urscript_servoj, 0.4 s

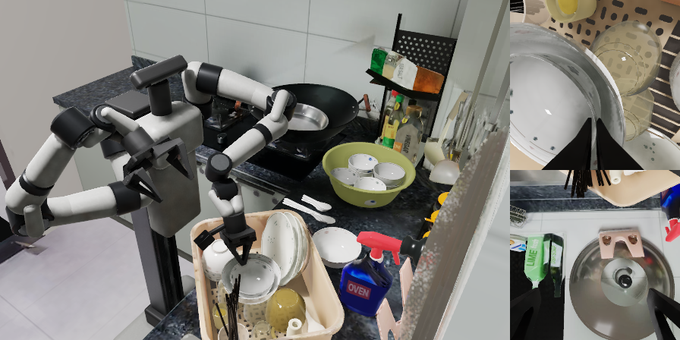R joints 52 95 134 -117 33 -66 -99, 322 -250 447, 78 2 -63, -1 100 2, 89. L joints -77 16 -84 -122 7 68 -38, 391 -115 151, 33 -17 -93, -82 43 -37, 4. Torso joints 599. Base. Camera 851 -716 955, -47 68 -56, 82 57 0
servoj([0.9014, 1.6515, 2.3456, -2.0477, 0.5846, -1.1547, -1.7358]) # right
rq_move(2) # right
servoj([-1.3453, 0.2824, -1.4629, -2.1250, 0.1292, 1.1921, -0.6627]) # left
rq_move(244) # left
set_torso([0.599])
set_base([0.000, 0.000, 0.0000])

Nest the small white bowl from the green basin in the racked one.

servoj([-1.3484, 0.2878, -1.4595, -2.1329, 0.1290, 1.1921, -0.6716]) # left
rq_move(208) # left
